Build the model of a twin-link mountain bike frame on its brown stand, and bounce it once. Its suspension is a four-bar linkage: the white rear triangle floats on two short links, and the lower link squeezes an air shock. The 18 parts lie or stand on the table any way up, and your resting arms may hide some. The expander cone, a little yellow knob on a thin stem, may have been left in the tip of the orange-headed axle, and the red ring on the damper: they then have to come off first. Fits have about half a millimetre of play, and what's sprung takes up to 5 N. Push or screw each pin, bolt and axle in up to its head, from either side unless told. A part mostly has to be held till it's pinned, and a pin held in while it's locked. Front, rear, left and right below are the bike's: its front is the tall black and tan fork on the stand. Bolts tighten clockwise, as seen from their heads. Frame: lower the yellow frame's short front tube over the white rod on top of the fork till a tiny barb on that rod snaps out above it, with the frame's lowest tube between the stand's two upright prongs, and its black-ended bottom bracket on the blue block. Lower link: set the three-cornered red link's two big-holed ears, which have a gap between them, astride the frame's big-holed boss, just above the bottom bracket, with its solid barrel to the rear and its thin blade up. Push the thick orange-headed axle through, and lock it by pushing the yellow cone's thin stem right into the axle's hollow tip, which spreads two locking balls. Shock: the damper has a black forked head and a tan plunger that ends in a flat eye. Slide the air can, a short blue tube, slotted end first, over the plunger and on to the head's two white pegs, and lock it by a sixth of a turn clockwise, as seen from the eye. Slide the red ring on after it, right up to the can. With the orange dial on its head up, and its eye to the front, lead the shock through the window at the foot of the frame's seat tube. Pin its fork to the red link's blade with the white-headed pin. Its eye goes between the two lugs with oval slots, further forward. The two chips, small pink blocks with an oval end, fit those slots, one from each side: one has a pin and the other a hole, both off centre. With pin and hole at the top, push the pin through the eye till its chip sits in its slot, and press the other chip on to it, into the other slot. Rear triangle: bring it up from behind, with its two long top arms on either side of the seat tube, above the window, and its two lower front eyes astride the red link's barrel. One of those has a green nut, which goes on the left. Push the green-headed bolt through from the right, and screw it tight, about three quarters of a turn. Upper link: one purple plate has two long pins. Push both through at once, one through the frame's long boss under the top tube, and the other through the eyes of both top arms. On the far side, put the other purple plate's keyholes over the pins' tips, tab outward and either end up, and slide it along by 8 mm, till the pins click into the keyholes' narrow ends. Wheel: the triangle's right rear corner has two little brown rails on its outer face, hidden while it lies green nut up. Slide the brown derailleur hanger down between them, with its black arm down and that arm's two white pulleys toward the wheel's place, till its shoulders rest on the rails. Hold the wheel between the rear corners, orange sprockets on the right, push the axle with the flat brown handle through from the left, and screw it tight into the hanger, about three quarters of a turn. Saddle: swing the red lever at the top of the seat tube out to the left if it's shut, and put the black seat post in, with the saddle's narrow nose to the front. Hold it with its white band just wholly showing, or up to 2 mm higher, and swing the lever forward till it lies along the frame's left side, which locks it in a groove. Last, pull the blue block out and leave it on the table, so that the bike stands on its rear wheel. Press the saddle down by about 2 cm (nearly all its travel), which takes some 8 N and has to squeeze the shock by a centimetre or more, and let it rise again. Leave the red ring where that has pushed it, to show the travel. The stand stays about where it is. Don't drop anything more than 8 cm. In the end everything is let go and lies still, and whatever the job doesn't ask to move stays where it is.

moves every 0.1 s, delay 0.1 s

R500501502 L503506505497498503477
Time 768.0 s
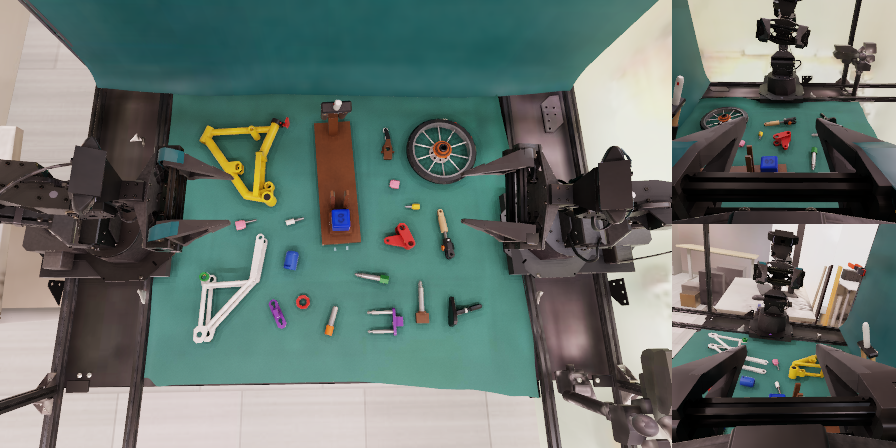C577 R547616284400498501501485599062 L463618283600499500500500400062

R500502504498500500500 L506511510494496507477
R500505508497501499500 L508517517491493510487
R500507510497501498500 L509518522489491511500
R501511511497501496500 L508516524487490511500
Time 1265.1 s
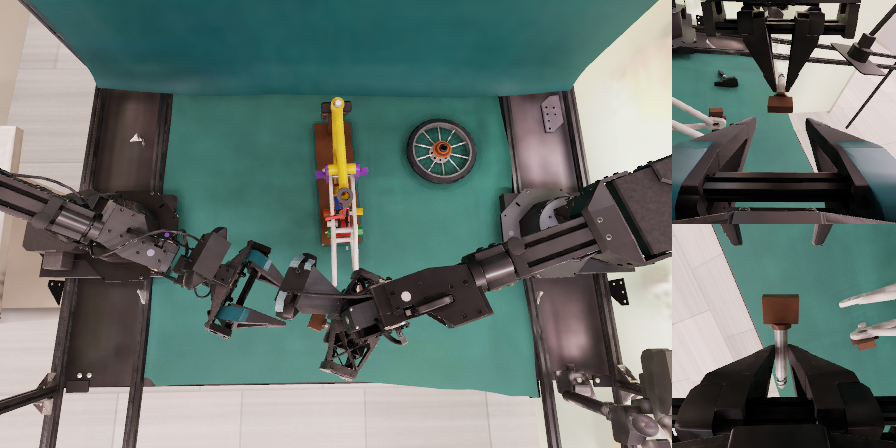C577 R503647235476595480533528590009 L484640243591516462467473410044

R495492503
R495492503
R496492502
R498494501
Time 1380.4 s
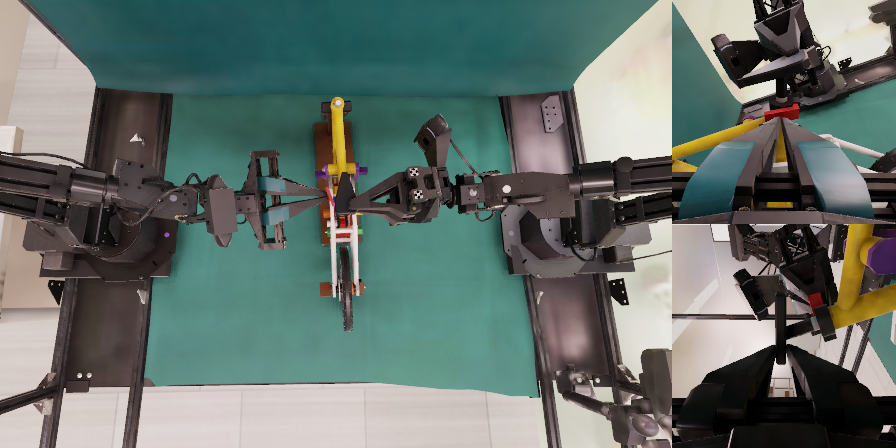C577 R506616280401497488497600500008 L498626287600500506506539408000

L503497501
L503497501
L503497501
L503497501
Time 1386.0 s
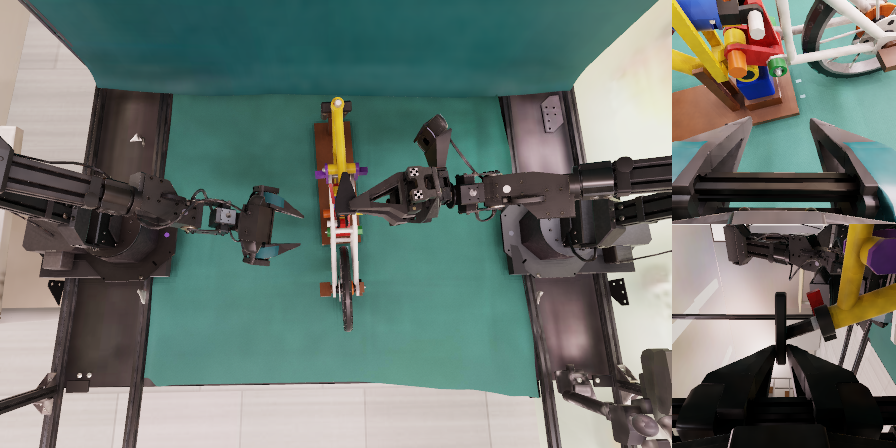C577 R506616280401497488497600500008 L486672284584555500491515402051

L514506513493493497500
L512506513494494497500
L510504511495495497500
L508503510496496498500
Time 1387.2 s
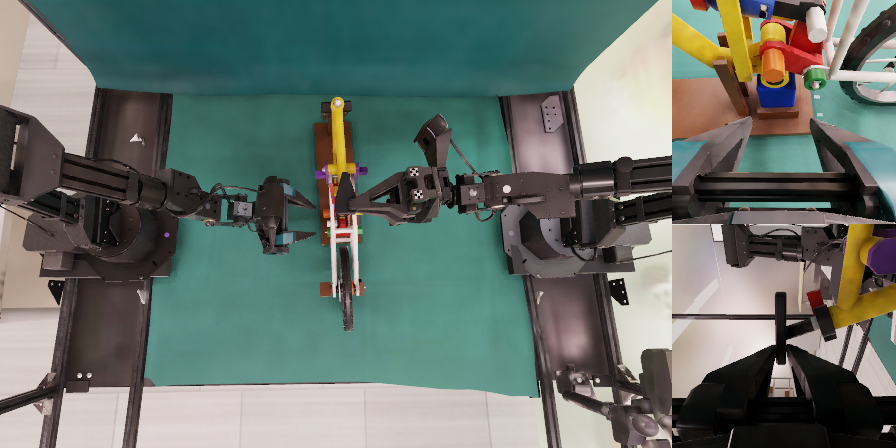C577 R506616280401497488497600500008 L492677289586551502502501400051

L502500504
L502500504
L502500504
L501500503
L501500501
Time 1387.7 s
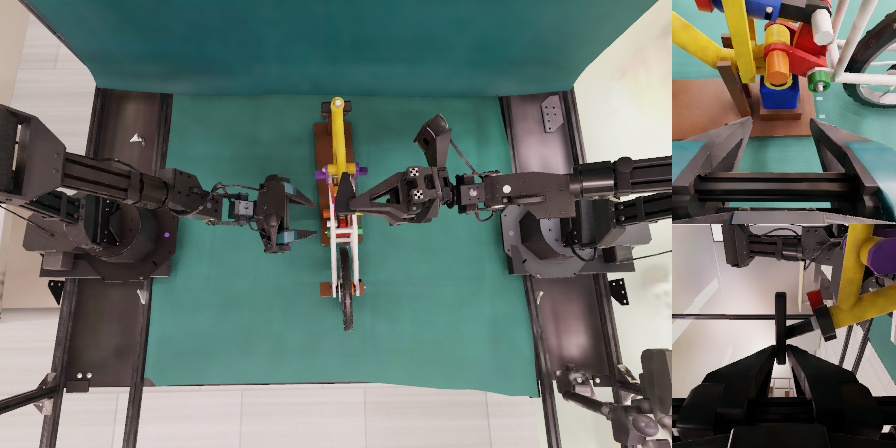C577 R506616280401497488497600500008 L492677290586551503503501400051

hold
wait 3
L504502500
L509505500500499500500
L512506500
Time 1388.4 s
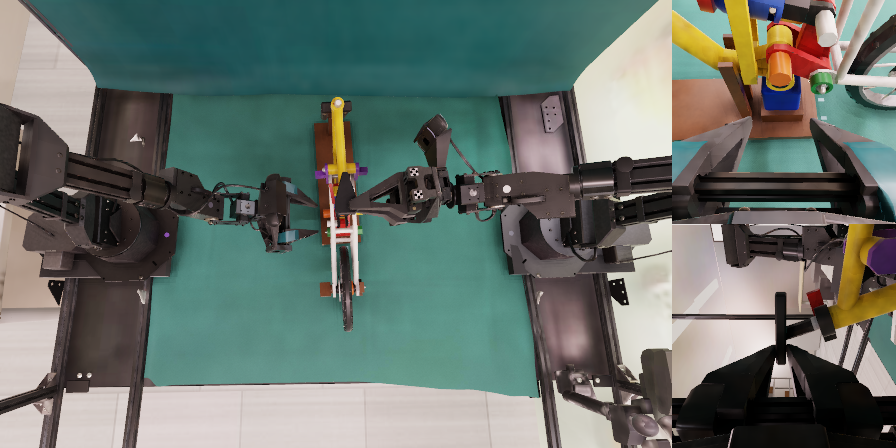C577 R506616280401497488497600500008 L493677290586551504504500400051

L513506499500499499500
L513507498
L512506496
L510503496
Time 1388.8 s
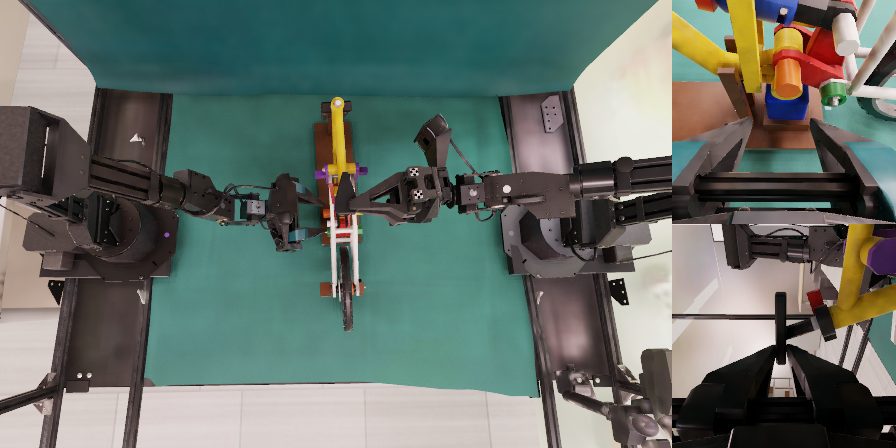C577 R506616280401497488497600500008 L498680292586551506507499400051

L508502496
L508503496
L507503496
L507501496
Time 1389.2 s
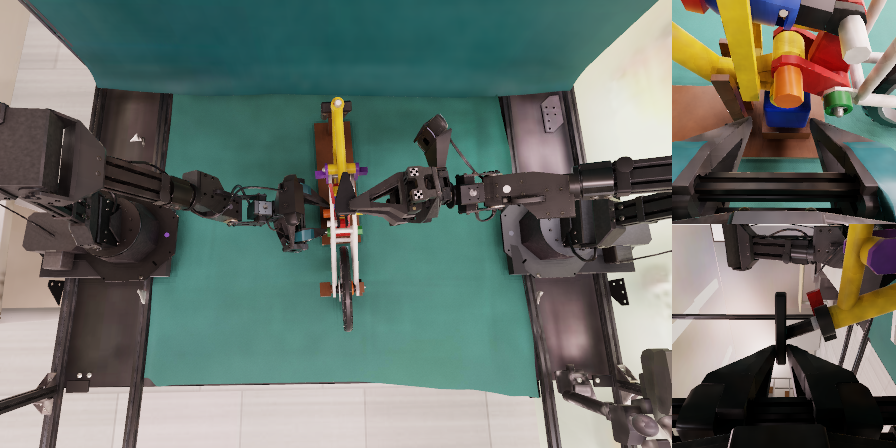C577 R506616280401497488497600500008 L500682292586551506507499400051

L506501496
L504500496
L503500495
L502499496
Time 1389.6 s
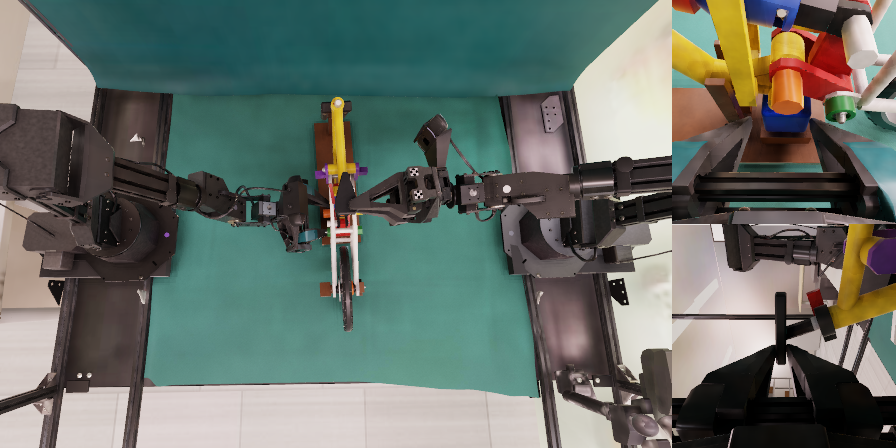C577 R506616280401497488497600500008 L501683292586551506507499400051

L502498497
L501498497
L501498497
L501498497
L501499498
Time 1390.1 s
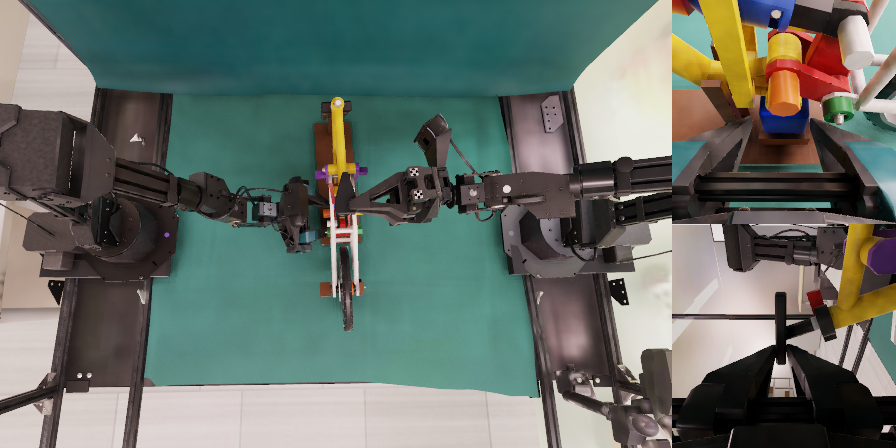C577 R506616280401497488497600500008 L502683291586551505506500400051

hold
hold
hold
L500499499500500500460
L500499500500500500460
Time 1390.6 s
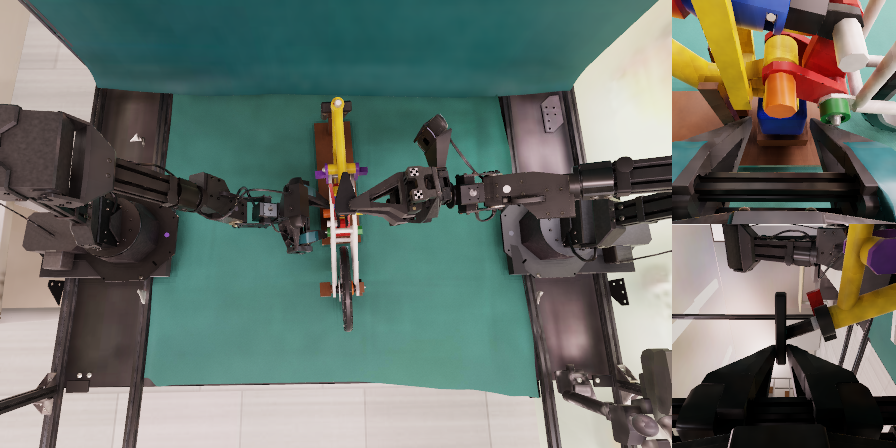C577 R506616280401497488497600500008 L502682291586550505506500400046

L500499500500500500461
L500499501500500500461
L500499501500500500461
hold
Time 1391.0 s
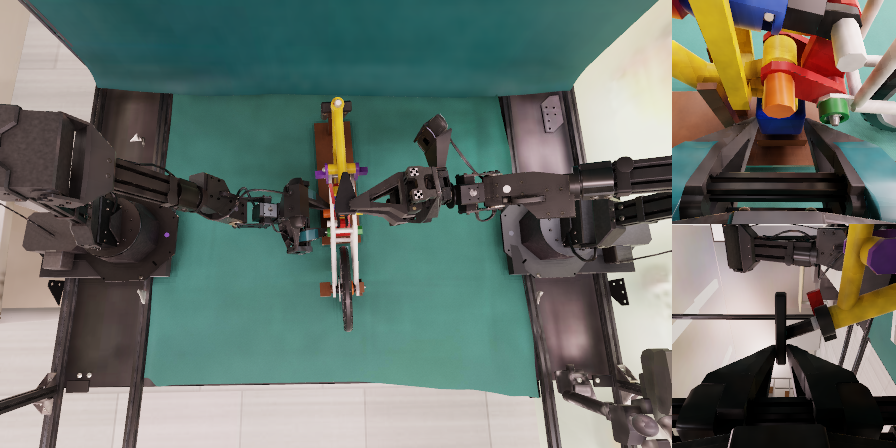C577 R506616280401497488497600500008 L502682291586551505505500400040

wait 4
L497500500
L496500500
L493499500
L489499500
L485499500
L484500499
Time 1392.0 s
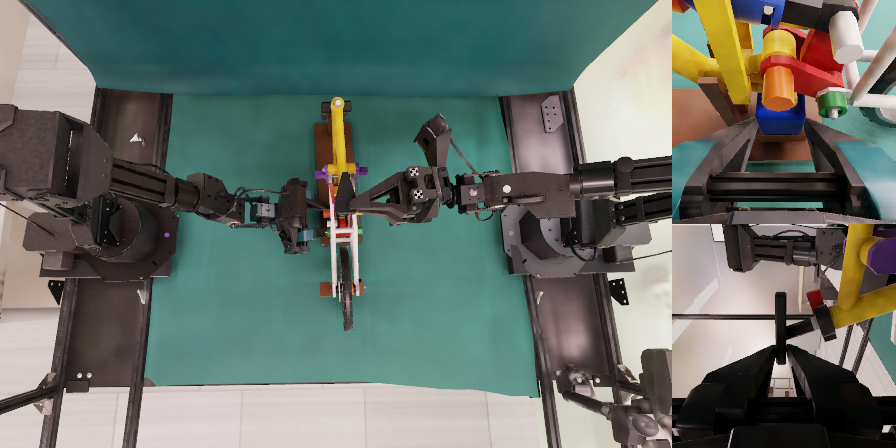C577 R506616280401497488497600500008 L500682291586551505505500400040

L482500499
L481500499
L480499499
L479500499
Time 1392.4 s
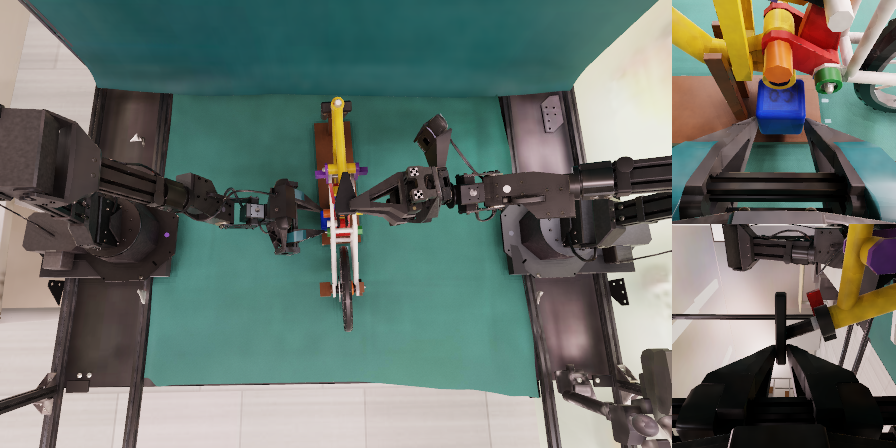C577 R506616280401497488497600500008 L495682290586551505505500400040

L478500499
L477501499
L477502499
L478502499
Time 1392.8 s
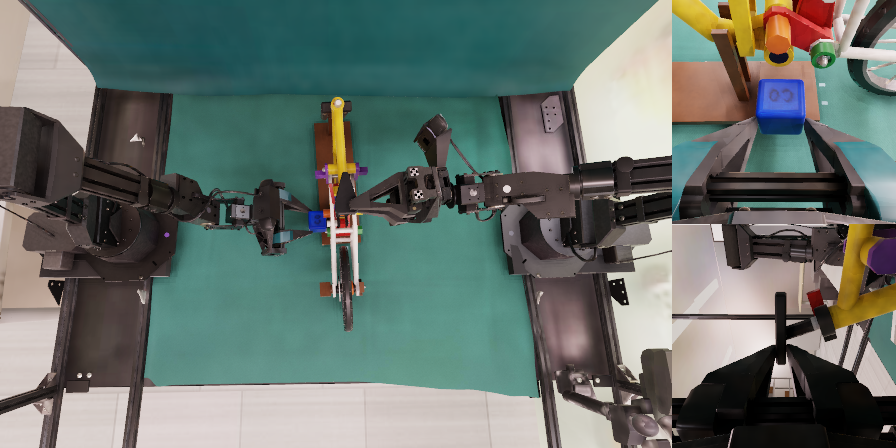C577 R506616280401497488497600500008 L488682290586550505505500400041

L479507499
L482510499
L484512499
L487513499
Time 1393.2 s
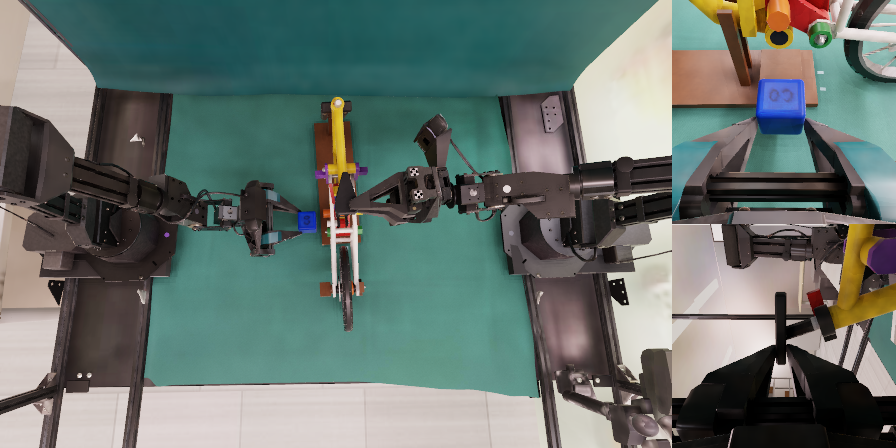C577 R506616280401497488497600500008 L483682289587549505505500400041

L489515499
L491516499
L492516499
L492517499
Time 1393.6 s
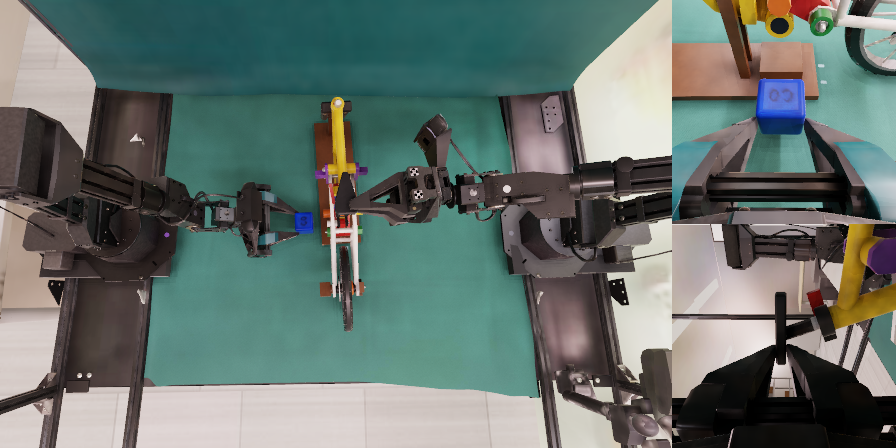C577 R506616280401497488497600500008 L482684289588548505506500400041

L492517499
L492515500
L493511499
L493509499
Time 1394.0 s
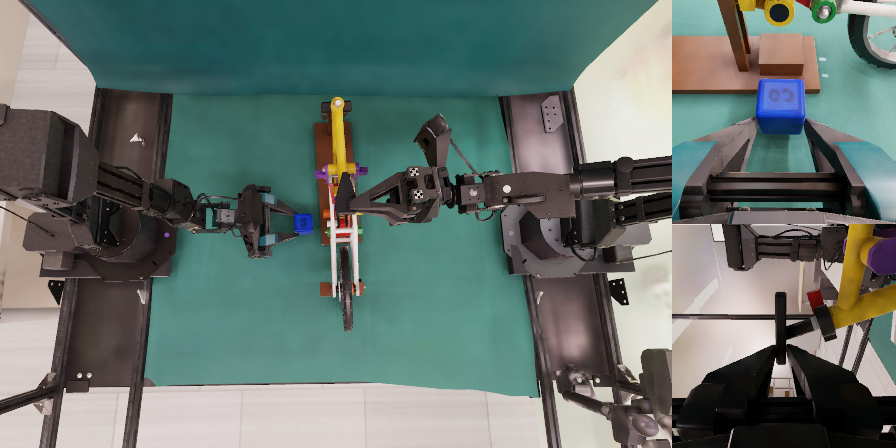C577 R506616280401497488497600500008 L481687289588548505506500400040

L493508499
L493508499
L493508499
L494507499
L497504499
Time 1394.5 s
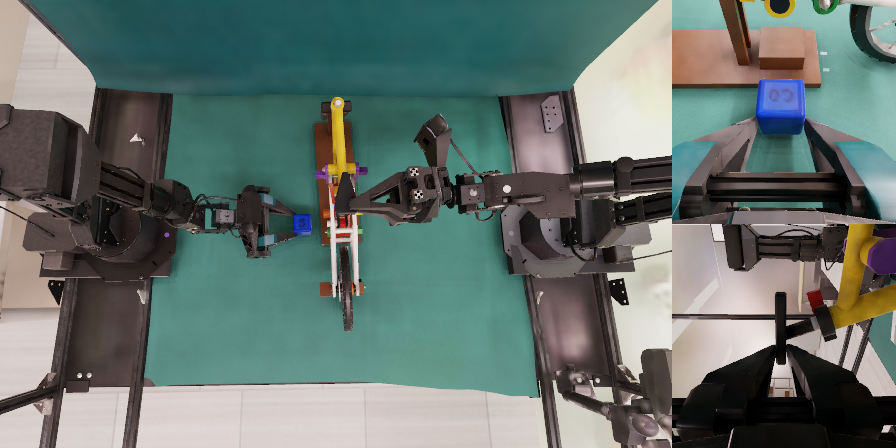C577 R506616280401497488497600500008 L480688289587550505506500400040

L499502499
hold
hold
hold
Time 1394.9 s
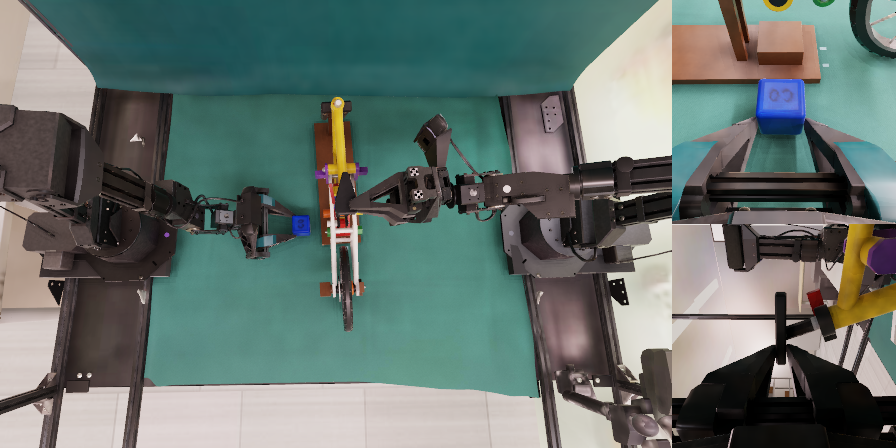C577 R506616280401497488497600500008 L480689289586550505506500400040

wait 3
L500501500
L500501500
L500502500
L500503499
L500503500
L500503500
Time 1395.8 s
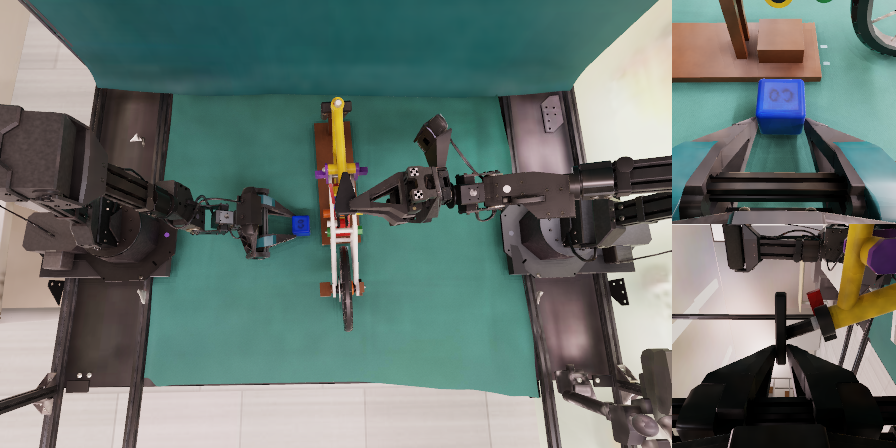C577 R506616280401497488497600500008 L480690289586550505506500400040

L501503500
L501503500
L500503500
L500500500500500500490
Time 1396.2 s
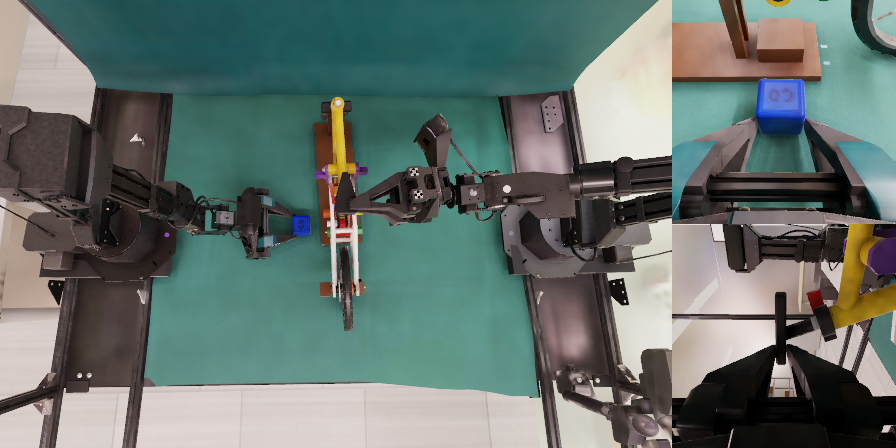C577 R506616280401497488497600500008 L480690289587549505506500400040

hold
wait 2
L501500500500500500514
L501499500500500500514
L500500500500500500512
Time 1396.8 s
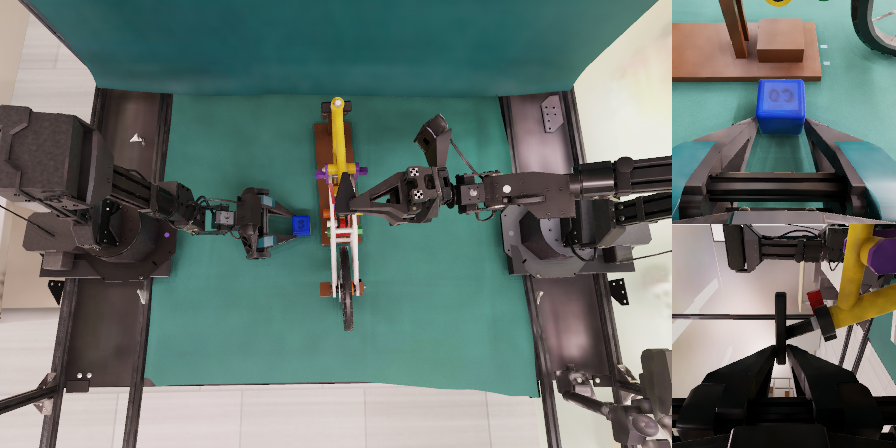C577 R506616280401497488497600500008 L480690289587549505506500400046

hold
hold
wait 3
L493495499
L485492499
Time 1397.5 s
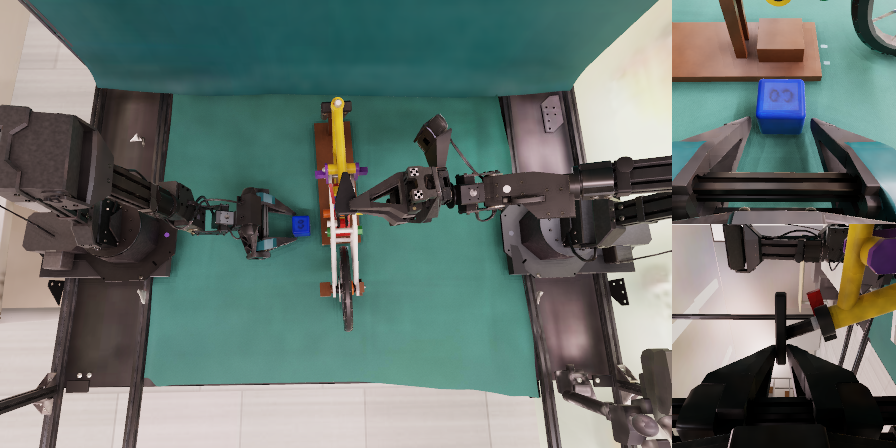C577 R506616280401497488497600500008 L480690289587549505506500400053

L477484499
L472480499500500498500
L482473504501500492500
L495467508501499486500
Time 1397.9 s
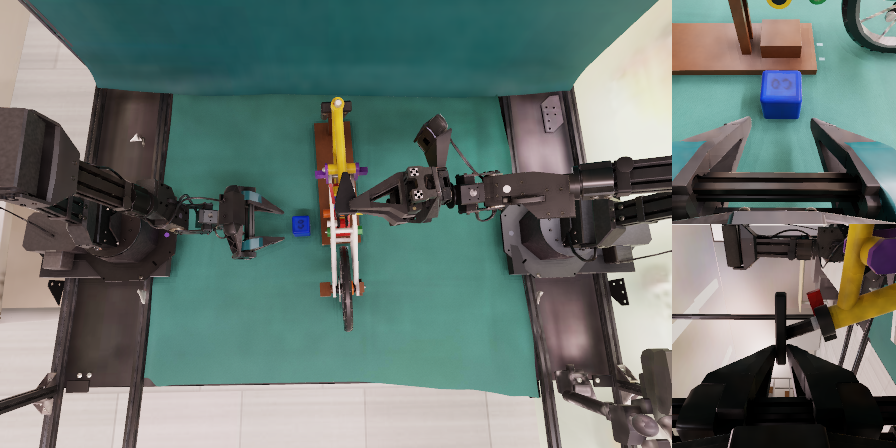C577 R506616280401497488497600500008 L472683288589546505505500400053

L504464512501499482500
L508463514501499481500
L508462514500499480500
L506462513500499480500
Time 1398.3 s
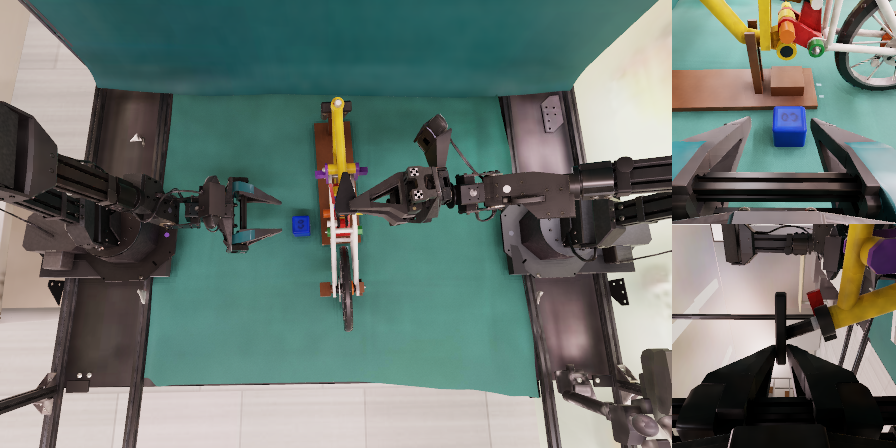C577 R506616280401497488497600500008 L474672291596528505505502400053

L504464512500499481500
L502466511500499483500
L500472509500500486500
L499478507500500489500
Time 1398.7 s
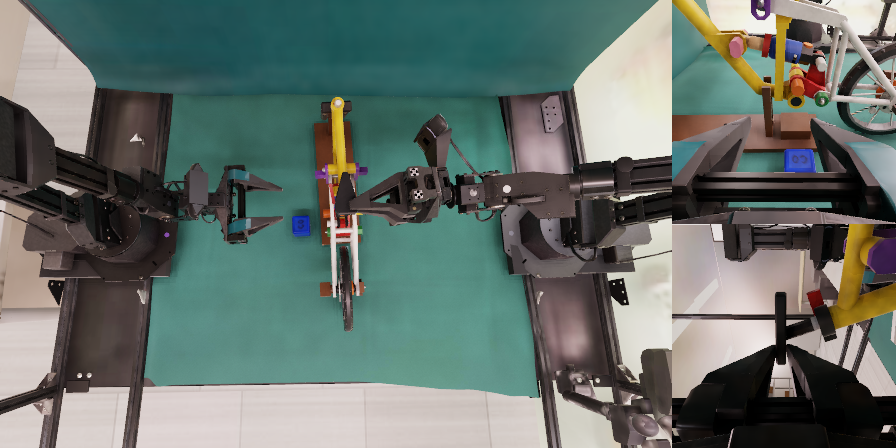C577 R506616280401497488497600500008 L476661295600507506506501400053

L499487505500500493500
L499494503499499497500
L499499503
L500500502
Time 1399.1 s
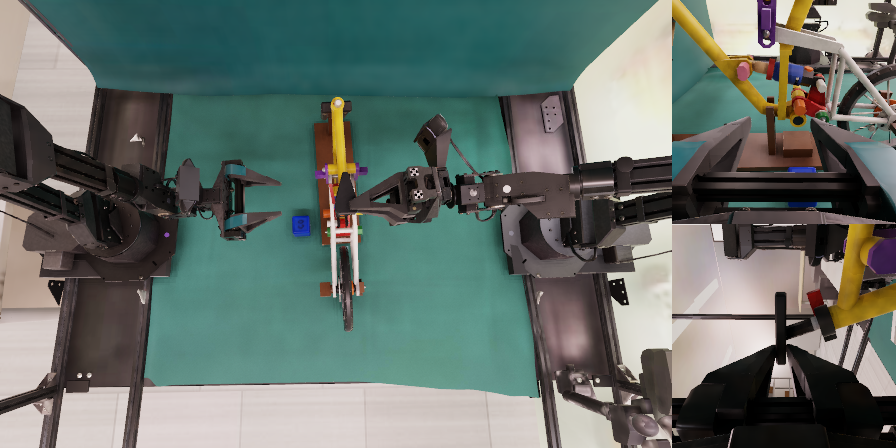C577 R506616280401497488497600500008 L476656296600499506506502400053

L499499502
hold
hold
hold
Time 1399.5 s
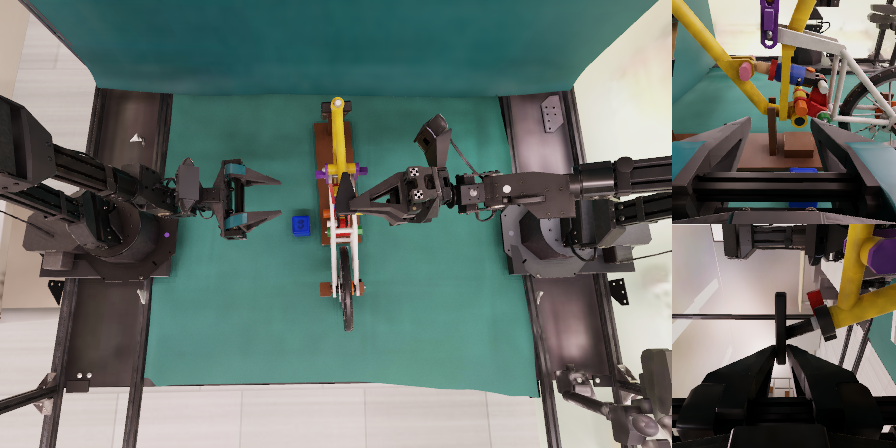C577 R506616280401497488497600500008 L476656296600499506506501400053

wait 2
R500502499502500499493
R500504496
R500508494504500500493
R501510492505500500493
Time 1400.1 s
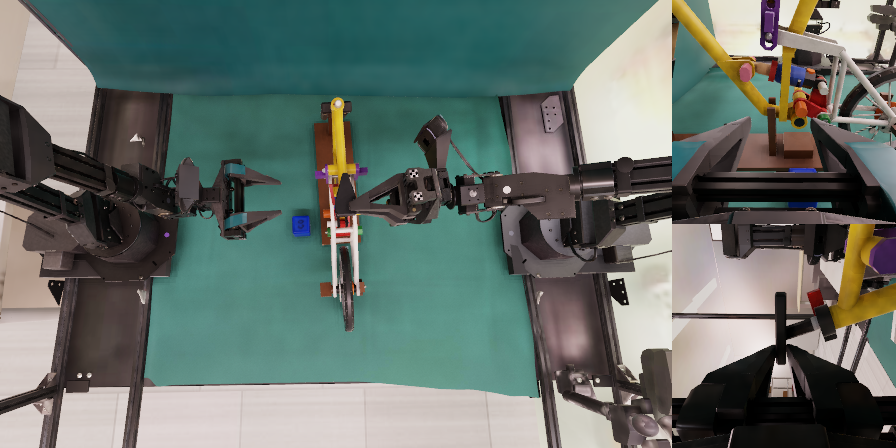C577 R506617280401497488497600502008 L476656296600499506506501400053

R501514490505500500493
R501515490505500500493
R501515490505500500493
R502518488506499499493
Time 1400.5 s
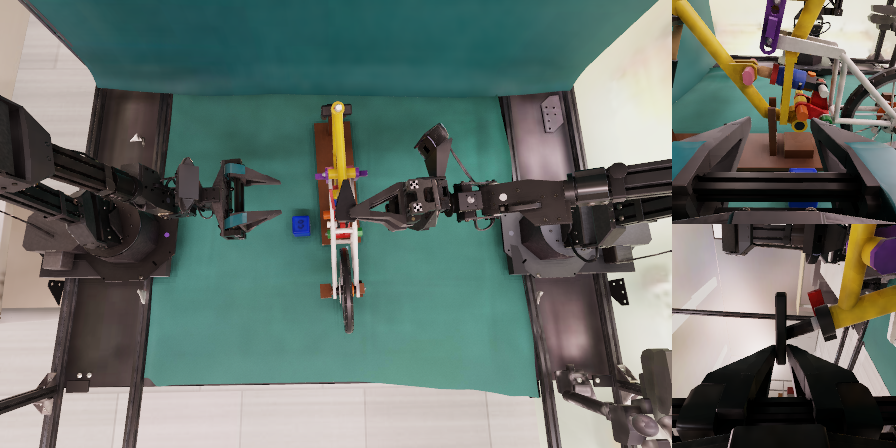C577 R506619278401496489495600506008 L475656296600499506506501400053

R502520487507499498493
R502520487507498498493
R502518489505498497493
R501517490505498497493
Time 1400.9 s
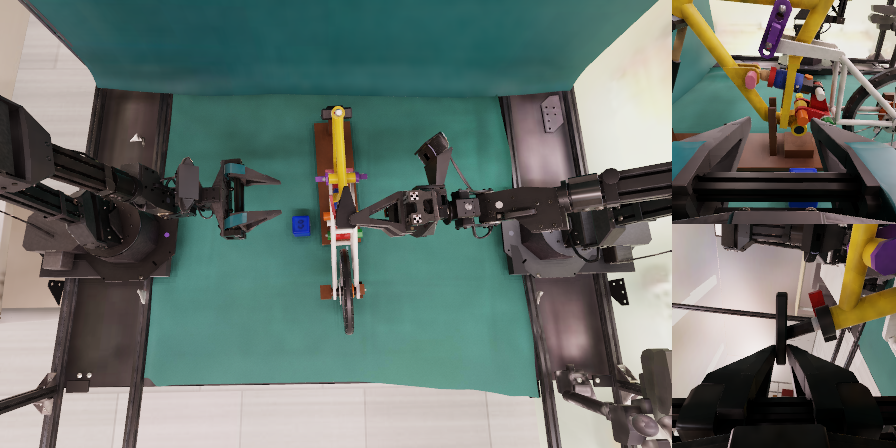C577 R506622276401495490494599511008 L475656296600499506506501400053

R501519489505498497493
R502519489505498497493
R502520488505498497493
R502521488505498496493
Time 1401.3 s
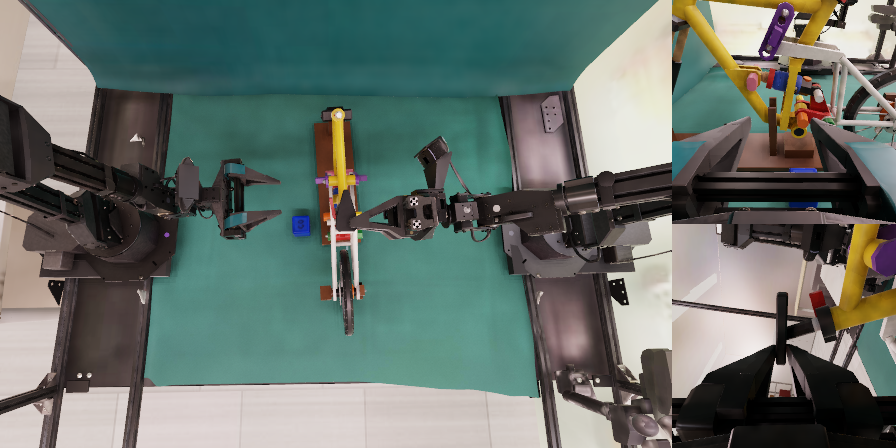C577 R506623275401494490493599513008 L475656296600499506506501400053

R501519489505498496493
R502519490504498495493
R502517490503497496493
R502517491503497496493
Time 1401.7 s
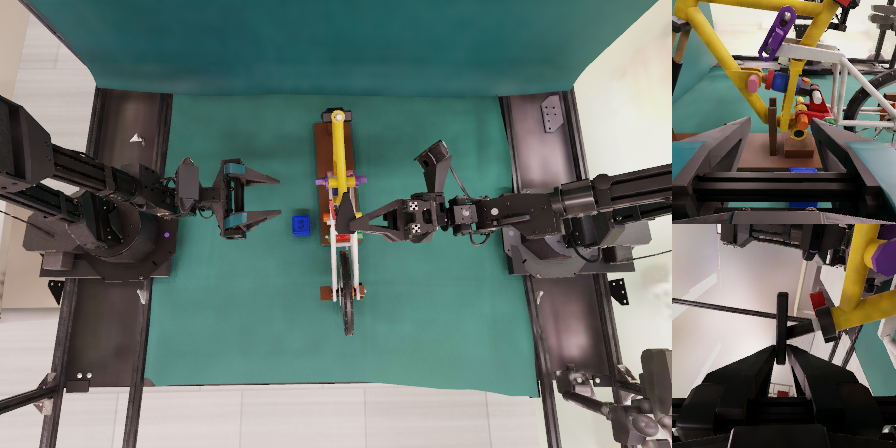C577 R506624274401493491492599515008 L475656296600499506506501400053

R502517490503497496493
R502516491503497495493
R502516491503497495493
R502515491503497496493
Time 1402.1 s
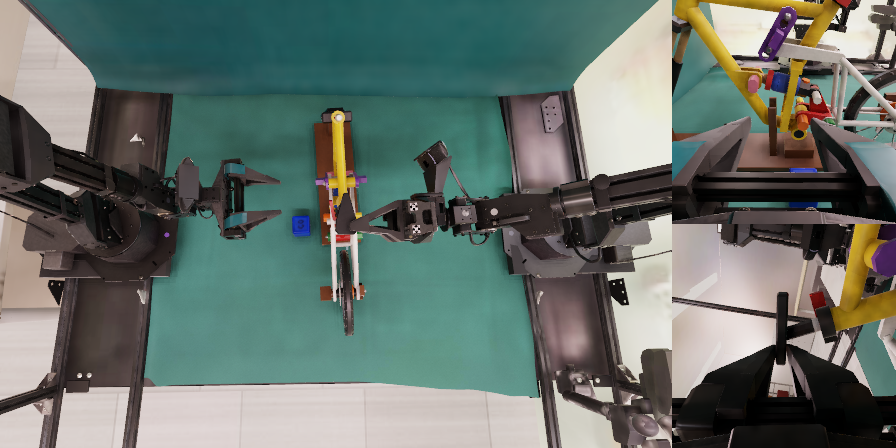C577 R506624274401493490492599515008 L475656296600499506506501400053

R502514492503498496493
R502515492503498496493
R502515491503498496493
R502515492503498496493
R502514492502498496493
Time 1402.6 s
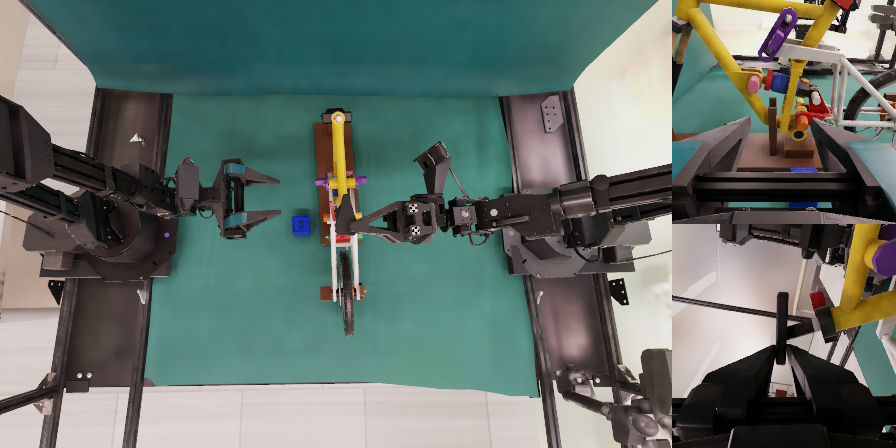C577 R506624274401494490492598516008 L475656296600499506506501400053

R502513493502498496493
R502510495501498496493
R501508496500498496493
R501502499498498496493
R501498503496498496493
R500493505495499497493
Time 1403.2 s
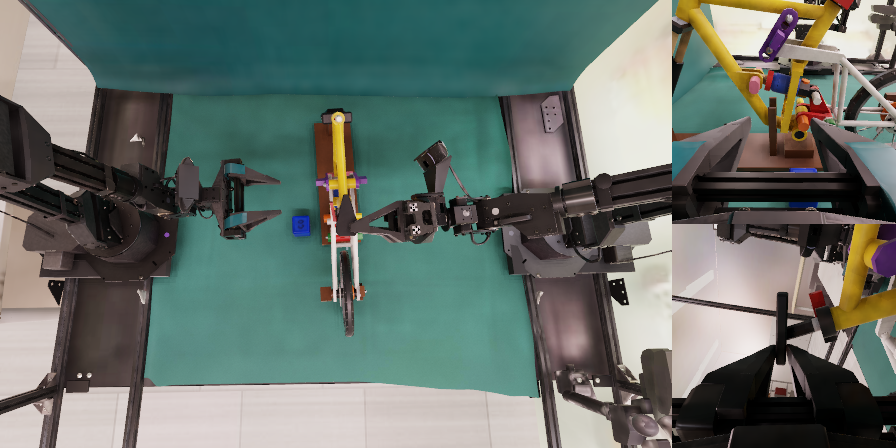C577 R506624274401496489494599514008 L475656296600499506506501400053

R499491508495500498493
R499490508495500498493
R499489508495500499493
R499489508496500499493
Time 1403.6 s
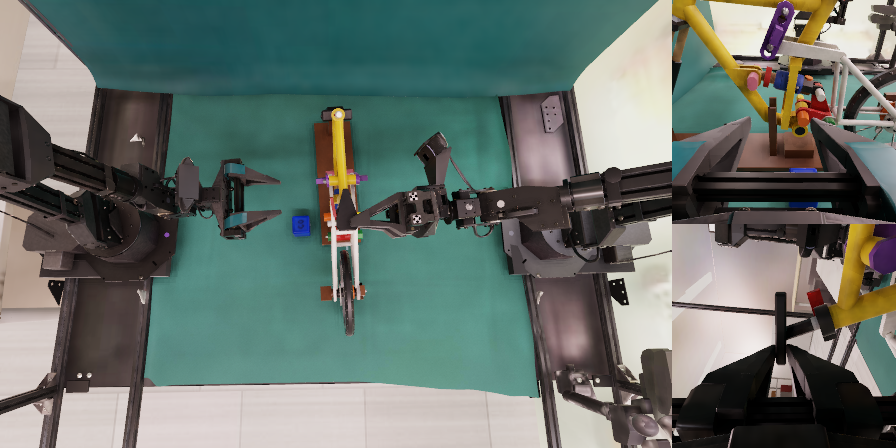C577 R507622276401497488496600508008 L475656296600499506506501400053

R498489509496500500493
R499492507
R499495506
R499495504
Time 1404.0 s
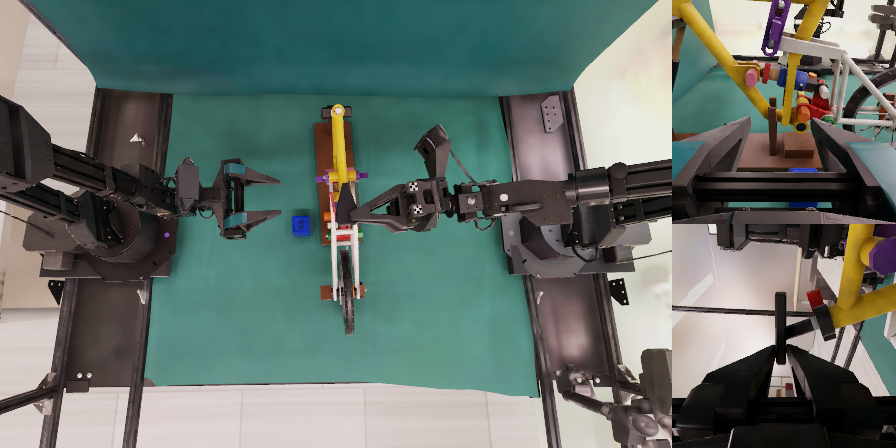C577 R506620277401498487497600505008 L475656296600499506506501400053

R499497504
R499497504
R499497504
R499496503
